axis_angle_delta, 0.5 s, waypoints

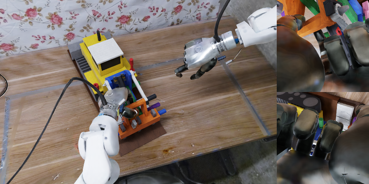R 519 -229 220, -11 25 -96, -37 -91 -19, 31, tips 50 -133 243, 52 -175 242, 48 -134 149, 70 -130 139, 78 -143 115. L 478 -17 175, 13 -49 -86, 98 20 4, 18, tips -23 143 236, -24 169 236, -7 147 143, 14 148 139, 24 161 123. Camera 64 92 893, 54 -16 -83, -29 -96 0

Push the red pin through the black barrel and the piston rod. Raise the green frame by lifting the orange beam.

right rotation: -0.37 0.58 0.73 0.1; gripper: 3.4; thumb: 0.0 -0.1 0.0; index: 0.0 0.1 0.0; ring: 0.0 0.0 0.0
left position: 2.2 0.6 -0.3; rotation: 0.51 0.75 0.41 0.5; gripper: 0.0; thumb: 0.0 0.0 0.0; middle: 0.0 0.0 0.0
